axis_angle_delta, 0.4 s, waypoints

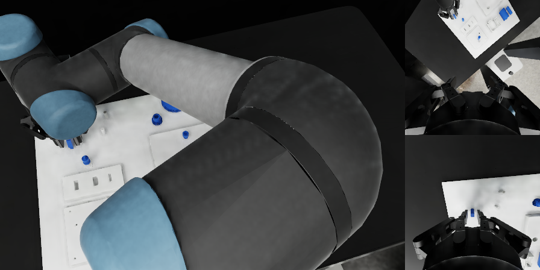R 624 137 37, 0 0 -100, -13 -99 0, 26. L 326 249 324, 1 1 -100, -69 -73 -2, 85. Camera 149 6 757, 48 -16 -86, -30 -95 1

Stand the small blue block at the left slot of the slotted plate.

right position: 0.0 0.0 -0.3; rotation: 0.05 -0.15 0.99 0.2; gripper: 2.6
left position: 0.0 0.0 0.0
